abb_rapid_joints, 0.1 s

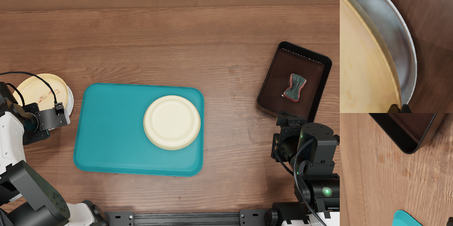R joints 0 36 31 -37 -3 89, 244 -246 170, 76 2 -65, -65 -2 -76, 69. L joints 33 91 60 -44 5 106, 283 421 86, 28 6 -96, -92 -29 -28, 3. Camera 27 41 900, 33 0 -94, -2 -100 -1
T_ROB_R: MoveAbsJ [0.1,36.5,31.1,-37.1,-2.9,89.5], vmax, fine, tool0;
T_ROB_R: g_MoveTo 69.5;
T_ROB_L: MoveAbsJ [33.5,91.5,59.9,-43.8,4.8,105.7], vmax, fine, tool0;
T_ROB_L: g_MoveTo 2.8;

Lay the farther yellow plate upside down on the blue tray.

T_ROB_R: g_MoveTo 69.9;
T_ROB_L: MoveAbsJ [33.6,89.5,62.1,-44.8,5.0,105.7], vmax, fine, tool0;
T_ROB_L: g_MoveTo 0.0;
